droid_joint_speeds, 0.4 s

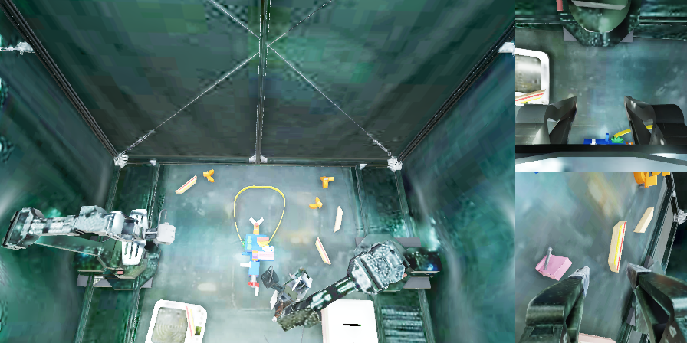R joints 27 26 7 -29 100 76, -58 -148 93, 72 -33 -61, 42 -50 76, 33. L joints -3 -44 26 1 102 -4, 2 336 276, 1 -9 -100, 100 2 1, 51. Camera -226 20 1231, 44 -2 -90, 1 -100 2

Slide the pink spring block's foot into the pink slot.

[-0.08, -0.13, 0.09, 0.13, -0.16, -0.70, 0.34, 0.00, 0.00, 0.00, 0.00, 0.00, 0.00, 0.00]
